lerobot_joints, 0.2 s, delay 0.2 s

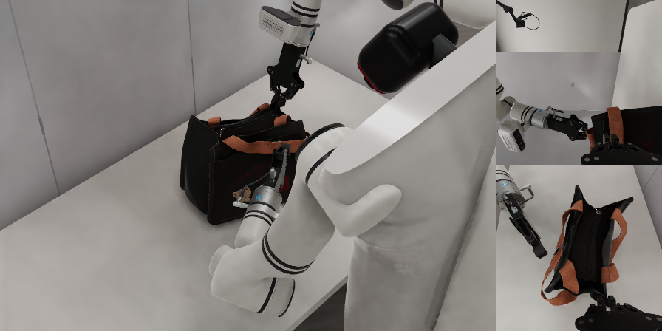R joints 78 91 -70 -3 -136 -85 85, 465 -188 182, 2 31 -95, 100 -6 0, 12. L joints -20 -122 133 40 6 52 64, 355 -87 165, 48 -88 1, 0 -1 -100, 7. Camera -309 700 1072, 51 -52 -68, -71 -70 0
{"right_j1.pos": 78.4, "right_j2.pos": 90.8, "right_j3.pos": -70.5, "right_j4.pos": -2.6, "right_j5.pos": -136.1, "right_j6.pos": -85.0, "right_j7.pos": 84.9, "right_grip.pos": 20, "left_j1.pos": -20.4, "left_j2.pos": -121.7, "left_j3.pos": 132.8, "left_j4.pos": 40.3, "left_j5.pos": 6.4, "left_j6.pos": 51.8, "left_j7.pos": 64.5, "left_grip.pos": 11}

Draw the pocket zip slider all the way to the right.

{"right_j1.pos": 78.4, "right_j2.pos": 90.8, "right_j3.pos": -70.5, "right_j4.pos": -2.6, "right_j5.pos": -136.1, "right_j6.pos": -85.0, "right_j7.pos": 84.9, "right_grip.pos": 0, "left_j1.pos": -21.1, "left_j2.pos": -121.1, "left_j3.pos": 132.2, "left_j4.pos": 38.8, "left_j5.pos": 5.9, "left_j6.pos": 53.3, "left_j7.pos": 63.5, "left_grip.pos": 11}
